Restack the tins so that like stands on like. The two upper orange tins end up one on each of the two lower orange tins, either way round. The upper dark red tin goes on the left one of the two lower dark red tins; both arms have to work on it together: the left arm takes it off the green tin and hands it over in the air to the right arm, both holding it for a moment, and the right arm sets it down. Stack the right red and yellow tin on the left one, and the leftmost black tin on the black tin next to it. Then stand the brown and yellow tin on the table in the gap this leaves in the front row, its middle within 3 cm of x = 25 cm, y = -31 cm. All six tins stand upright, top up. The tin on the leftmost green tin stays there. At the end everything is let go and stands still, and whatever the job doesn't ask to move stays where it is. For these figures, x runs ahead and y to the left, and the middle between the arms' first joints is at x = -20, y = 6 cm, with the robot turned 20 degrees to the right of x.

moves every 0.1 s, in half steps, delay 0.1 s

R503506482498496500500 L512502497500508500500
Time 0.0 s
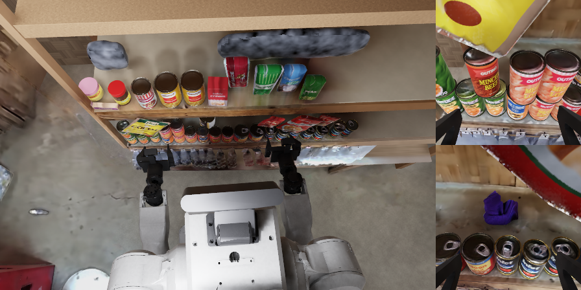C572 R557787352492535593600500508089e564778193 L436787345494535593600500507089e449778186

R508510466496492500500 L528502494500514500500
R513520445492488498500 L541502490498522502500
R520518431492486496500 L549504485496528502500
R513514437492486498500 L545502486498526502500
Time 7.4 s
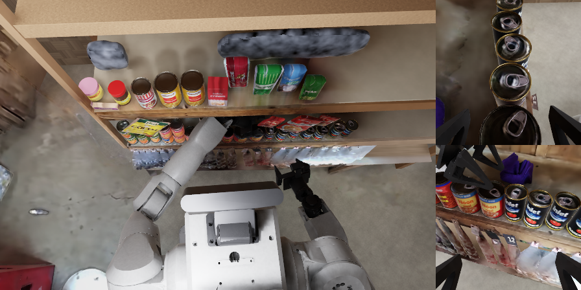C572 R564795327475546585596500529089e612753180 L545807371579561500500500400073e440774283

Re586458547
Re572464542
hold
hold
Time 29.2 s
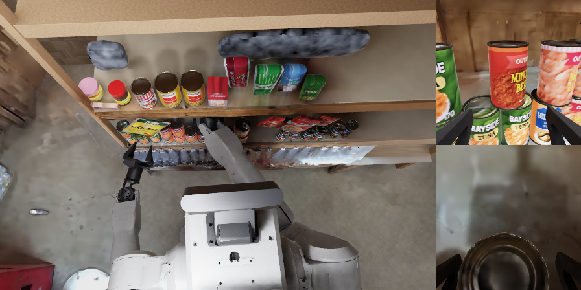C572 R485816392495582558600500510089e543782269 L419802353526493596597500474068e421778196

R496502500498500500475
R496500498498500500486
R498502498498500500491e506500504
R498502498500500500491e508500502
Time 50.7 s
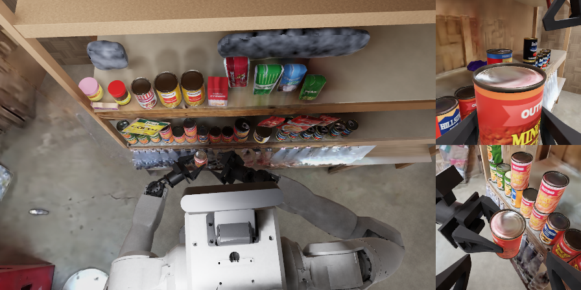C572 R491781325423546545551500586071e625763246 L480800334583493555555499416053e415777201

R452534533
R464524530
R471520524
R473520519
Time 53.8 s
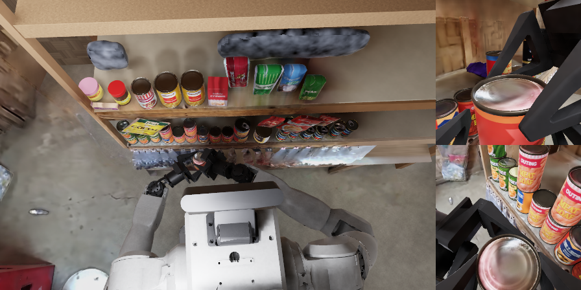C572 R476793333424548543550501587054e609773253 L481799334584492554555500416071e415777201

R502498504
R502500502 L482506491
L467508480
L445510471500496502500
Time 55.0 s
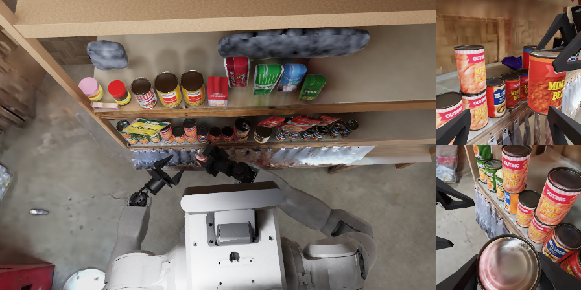C572 R479792337427548549556499583054e609774252 L456800333570492571572500430071e412772190

R521484551498524502490 L453498517500476500500
R521482553500524502490 L453498519500476500500
R519490549500522500490 L459498524500478500500
R521494553498524502490 L460500530500476502500
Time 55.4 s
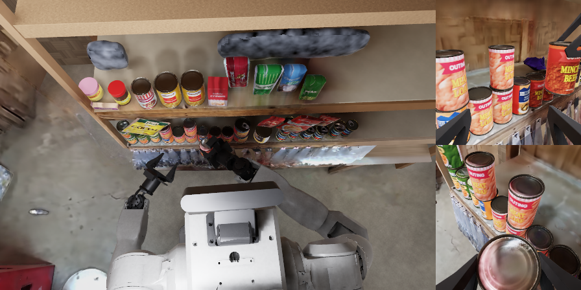C572 R483789347435547560567499574054e605776250 L447799336558492581582500442071e416772188

R525492561500526502490 L462500532500476500500
R521500555500522502490 L466500534500478500500
R516504545498518502490 L472500535500482500500
R514502541498516500490 L476500533500486502500
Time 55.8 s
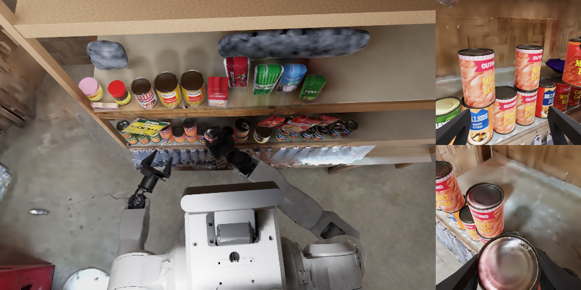C572 R488789358446547570579499562054e599779250 L441799342545492589589499455071e421774188

R512500533500512500490e485504513 L481500527500488502500
R507498526500510502490e491502514 L483502521500490502500
R505496520 L489502513500494500500
R505496518502504500490 L491504510498494500500
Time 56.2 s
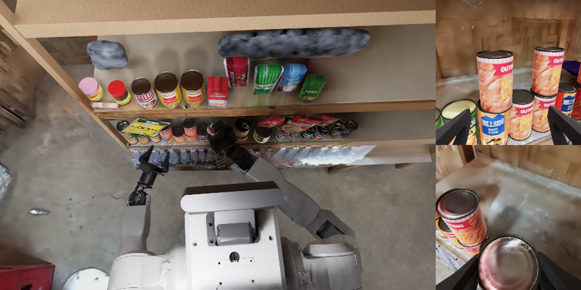C572 R491790363452548574584500555054e596780251 L438799346538491592592500462071e423776191

R503496516500504502490 L489502511498494500500
R503496518500506502490 L489500511500494502500
R505494518502506500490 L491500514500494502500
R503496516502504500490 L489502511500494502500
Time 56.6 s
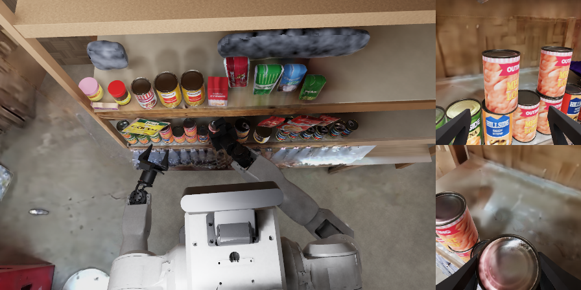C572 R492790366455548575585500552054e595780252 L437799348535492593594500465071e425777192

R503496516500504500490 L489502511500494500500
R503496512 L492502508
R500494508e503498510 L494500504
R498496504e506496508
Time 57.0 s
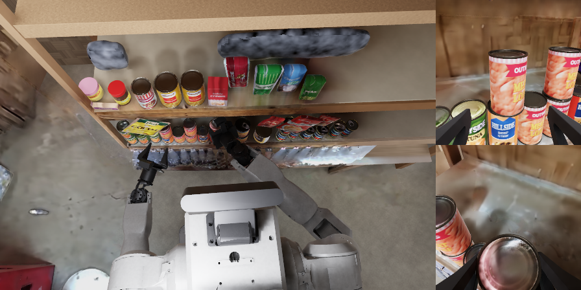C572 R493790368457548576587500550054e593780252 L436799350532492594595499467071e426778193

R498494504
R500496502
hold
hold
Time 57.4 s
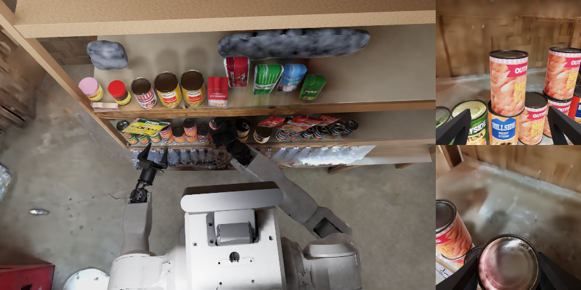C572 R493789369456548576587500550054e594780253 L435799350532492594595499468071e426778193

hold
hold
R500508500 L507500520
R502516500 L516500539
R502520500 L523496559
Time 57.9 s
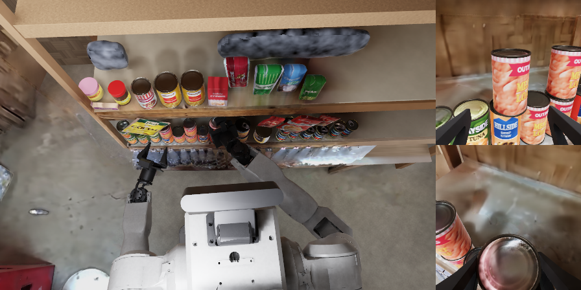C572 R493789369456547577587500549054e594780253 L435800352532492595595500468071e426778195

R502516498 L530492570
R500508498500500500518 L525494563
R500504498500500500518 L519494553
R509494480500500500515 L512494537
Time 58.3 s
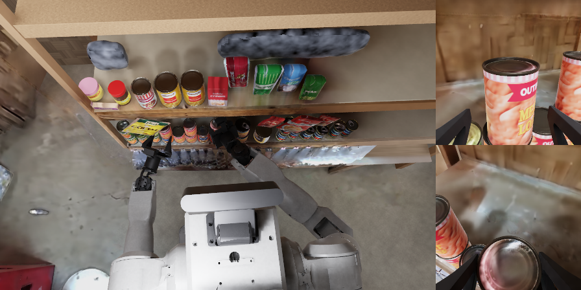C572 R494792370457547577587500549062e594780253 L439799363532492595595500468071e428782205

R518484465 L511498525
R527472447500500500505 L507500510500500500473
R538480434 L506504502500500500473
R538484436 L506504500500502500484
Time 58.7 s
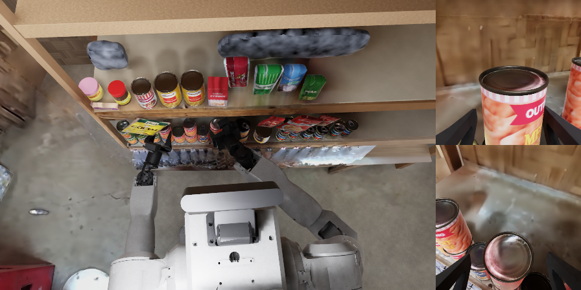C572 R497786364457545578587500549073e598779249 L440798367531492595595500469057e429783209

R542494436498504498506 L504494500500502500492
R548498436500508500506 L506486500498502500492
R550502431500506502500e556472435 L506480500498502500492
R550508429500506500500e560466435 L514482501502506500490
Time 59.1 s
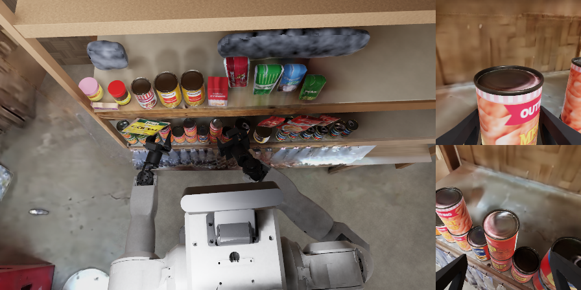C572 R505783354459544580589500545079e606776239 L441798368532493595595500468053e429783209

R556504433500506498500 L520486501504508500490
R549502441500506500500 L520490501502510500490
R537504446500504500500 L532490506502516500490
R531506454500504500500 L542490510502522498490
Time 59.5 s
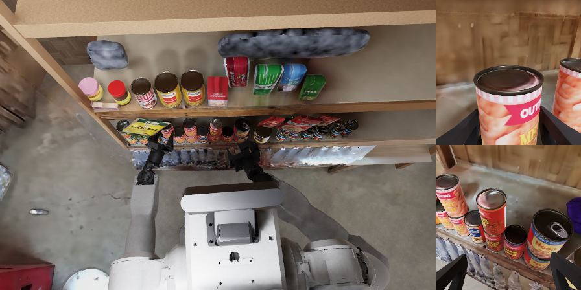C572 R514783343462542583591500541079e616770228 L445798367536494593593500464053e428783209

R518504471 L541490512504522498490
R507502486 L535490512504518500490
R500504494 L522496509504512500490
L516502507504508498490
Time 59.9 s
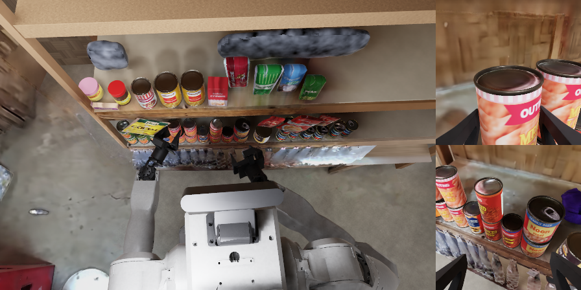C572 R518784338464542583592500540079e620767223 L452798369548494587588499452053e426783214

L508506504
L504510502
L504506498500502500514
L504504498498502500509
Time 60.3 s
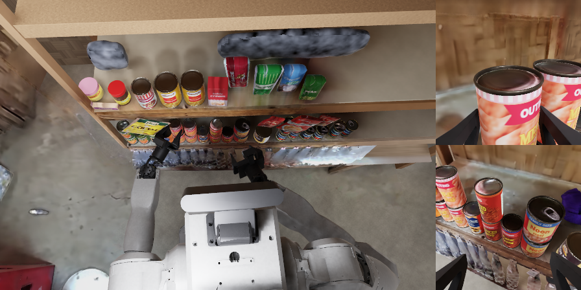C572 R518784338464542583592500540079e620767223 L453799370550492586587500450054e425784216

L504502498500502500506
L504502498
L504500498
L504502498
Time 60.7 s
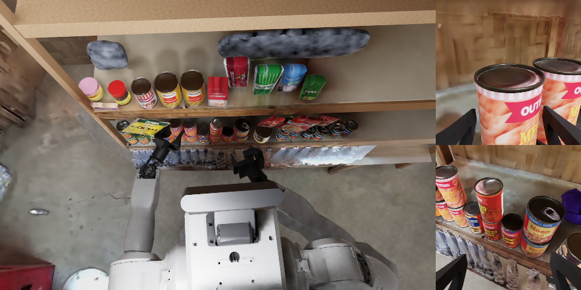C572 R518784338464542583592500540079e620767223 L453799370550492586586500450062e425784215

L491502479
L478502463
L465502444498498500500
L458508430
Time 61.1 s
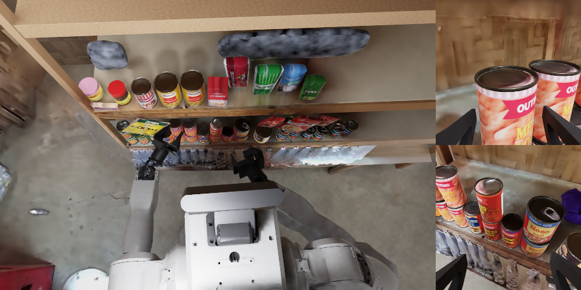C572 R518784338464542583592500540079e620767223 L452798367551491586586500449062e424783213

L467508436496498502500
L469502438494496504509
L465492438492492504509
L460486434492492504505
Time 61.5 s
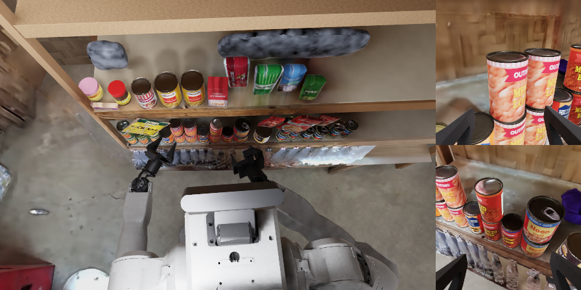C572 R518784338464542583592500540079e620767223 L444797354548495588588500452069e420778200

L475500453494496504500
L478502455494496504500
L476498457492494504500
L474488459494492504500
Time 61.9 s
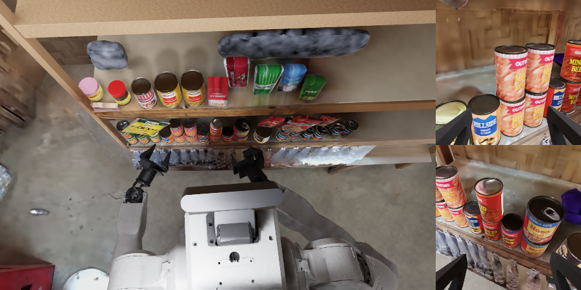C572 R518784338464542583592500540079e620767223 L439797346546499589589500454069e418775191

L476498461494494504500
L484502467494496502500
L489502477
L489496483
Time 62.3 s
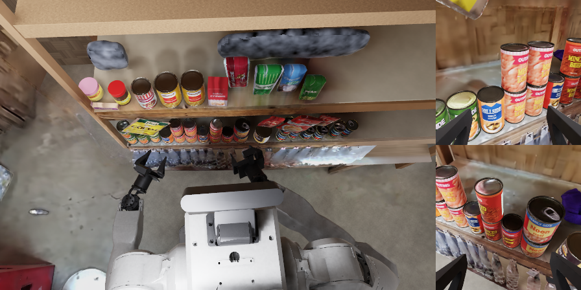C572 R518784338464542583592500540079e620767223 L436796339543503590590500457069e417771184

L489498485498496500500
L489498485
L491500483498498502500
L491498483498498502500
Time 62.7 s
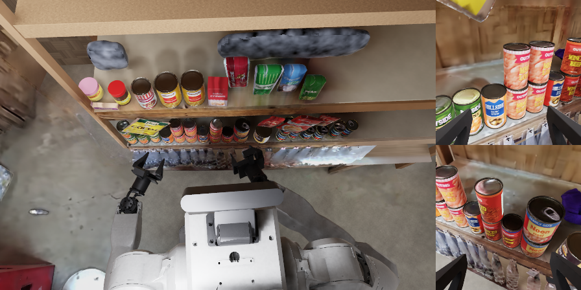C572 R518784338464542583592500540079e620767223 L434795337541504591591500459069e417769181

L489496483
L493500490
L496502496
hold
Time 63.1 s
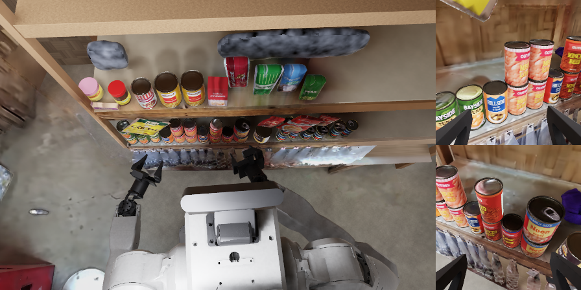C572 R518784338464542583592500540079e620767223 L433795335541505591591500459069e417768179

hold
hold
hold
hold
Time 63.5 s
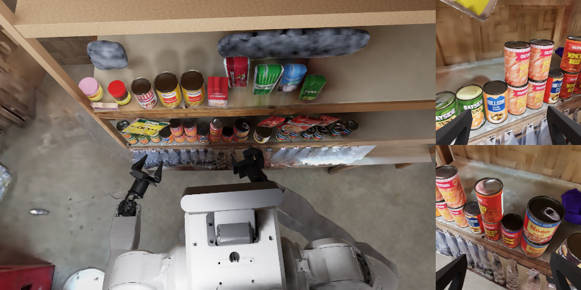C572 R518784338464542583592500540079e620767223 L433795335541505591591500459069e417768179

hold
hold
hold
hold
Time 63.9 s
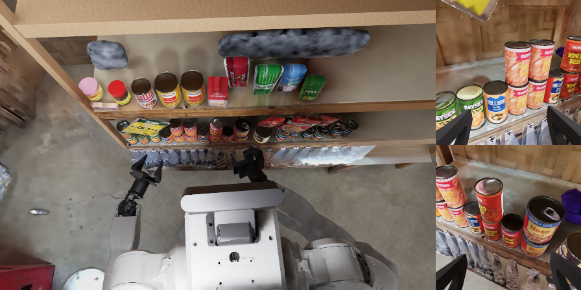C572 R518784338464542583592500540079e620767223 L433795335541505591591500459069e417768179

hold
hold
hold
hold
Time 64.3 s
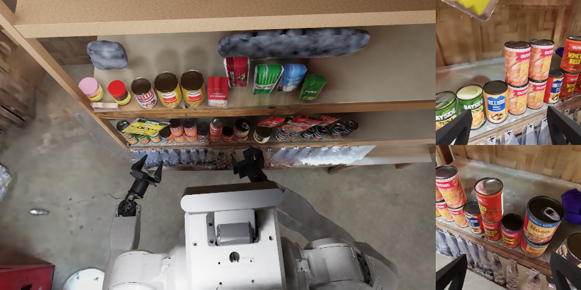C572 R518784338464542583592500540079e620767223 L433795335541505591591500459069e417768179

done
